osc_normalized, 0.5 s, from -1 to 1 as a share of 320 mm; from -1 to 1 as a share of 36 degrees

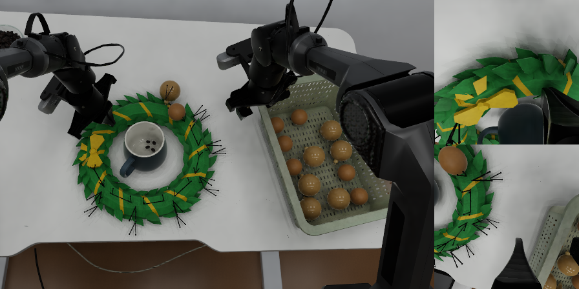R 407 -182 140, 6 0 -100, 44 -90 3, 58. L 420 119 45, 1 -32 -95, 87 -47 17, 0. Camera 5 0 850, 41 -13 -90, -5 -99 12

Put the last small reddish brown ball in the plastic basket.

[0.069, 0.332, -0.080, 0.054, -0.075, 0.564, -0.17, 0.003, -0.001, 0.006, 0.000, 0.000, 0.000, 0.99]
